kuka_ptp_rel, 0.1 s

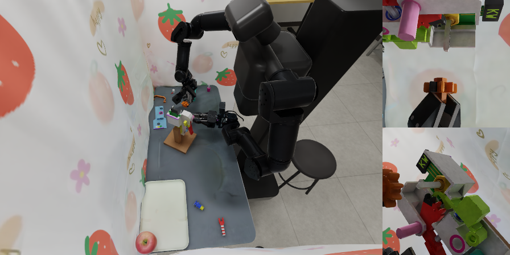R joints -67 -39 138 -77 -146 51 83, 276 -98 223, 12 94 33, -62 33 -71, 16. L joints 4 27 -78 -97 3 -19 63, 245 -34 153, 97 -26 -4, -26 -97 0, 20. Camera 323 575 956, -5 -56 -83, -100 10 0

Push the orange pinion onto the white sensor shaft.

R: PTP_REL {A1 0.08, A2 0.71, A3 -0.23, A4 0.49, A5 -0.51, A6 0.20, A7 -0.11}
R: GRIP(0.0)
L: GRIP(19.4)
